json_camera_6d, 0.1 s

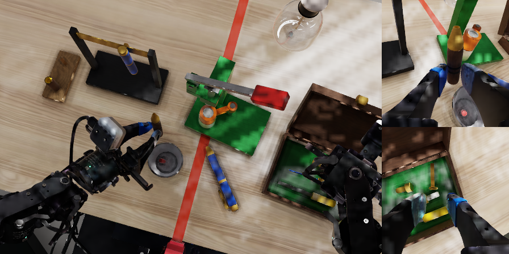R 286 86 737, 36 9 93, 74 58 -34, 23. L -67 5 742, 71 -54 45, 70 61 -37, 16. Camera 818, 0 -22 -98
{"right": {"position": [0.286, 0.086, 0.737], "rotation": [0.572, -0.807, -0.147, 0.737, 0.585, -0.339], "gripper": 0.023}, "left": {"position": [-0.067, 0.005, 0.742], "rotation": [0.075, -0.577, -0.813, 0.697, 0.614, -0.372], "gripper": 0.016}}

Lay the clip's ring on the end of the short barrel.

{"right": {"position": [0.285, 0.095, 0.763], "rotation": [0.595, -0.794, -0.124, 0.729, 0.598, -0.335], "gripper": 0.024}, "left": {"position": [-0.083, 0.008, 0.745], "rotation": [0.124, -0.681, -0.722, 0.754, 0.538, -0.378], "gripper": 0.000}}
